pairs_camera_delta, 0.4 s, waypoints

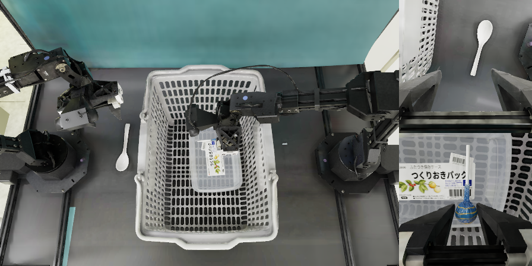R 66 16 934, -12 40 91, -9 -92 39, 24. L -246 -33 822, 19 55 82, -97 26 5, 65. Camera 992, -1 -40 -92

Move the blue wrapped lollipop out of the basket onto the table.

R: position x=+16 y=-46 z=-115 rotation rx=+1.9 ry=-12.0 rz=-15.4 grip=-11 | L: position x=+73 y=+11 z=-59 rotation rx=+0.7 ry=-4.4 rz=-17.0 grip=+1
